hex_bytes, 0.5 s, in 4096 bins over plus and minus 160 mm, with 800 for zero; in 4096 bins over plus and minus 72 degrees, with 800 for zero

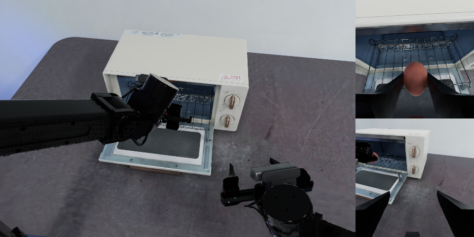R 157 476 267, -12 35 93, 99 -1 13, 88. L -42 489 433, 15 66 73, 98 2 -22, 42. Camera 611, 0 77 64, 100 0 0

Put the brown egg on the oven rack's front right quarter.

80080080080080080000E7EB97E8D58027FD808C6A
